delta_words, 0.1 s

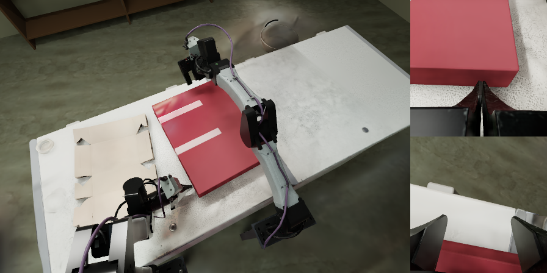R -53 705 680, -52 57 64, 78 0 62, 87. L -56 752 191, 85 20 49, 50 -2 -86, 0. Camera 793, 0 89 46, 100 0 0

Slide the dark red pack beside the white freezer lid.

R right 1 down 1 near 1 tipaway 0 L right 9 up 5 away 11 tipaway 2 ccw 1
